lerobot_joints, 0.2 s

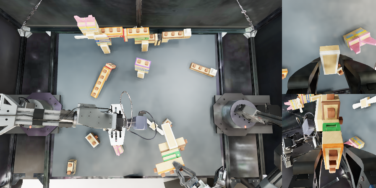R joints 59 13 12 -60 98 -140, -180 -133 225, 71 57 -41, -42 -12 -90, 31. L joints -5 9 11 -5 71 -5, -52 90 116, -13 0 -99, -99 -6 13, 31. Camera 0 0 850, 11 -2 -99, 0 -100 2
{"right_j1.pos": 58.8, "right_j2.pos": 13.4, "right_j3.pos": 11.9, "right_j4.pos": -60.3, "right_j5.pos": 98.0, "right_j6.pos": -140.2, "right_grip.pos": 57, "left_j1.pos": -4.9, "left_j2.pos": 9.5, "left_j3.pos": 11.2, "left_j4.pos": -5.4, "left_j5.pos": 70.8, "left_j6.pos": -4.5, "left_grip.pos": 58}

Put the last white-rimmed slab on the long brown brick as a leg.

{"right_j1.pos": 57.4, "right_j2.pos": 13.1, "right_j3.pos": 12.3, "right_j4.pos": -60.5, "right_j5.pos": 96.1, "right_j6.pos": -135.2, "right_grip.pos": 0, "left_j1.pos": -4.7, "left_j2.pos": 3.9, "left_j3.pos": 14.8, "left_j4.pos": -5.8, "left_j5.pos": 67.1, "left_j6.pos": -2.3, "left_grip.pos": 0}
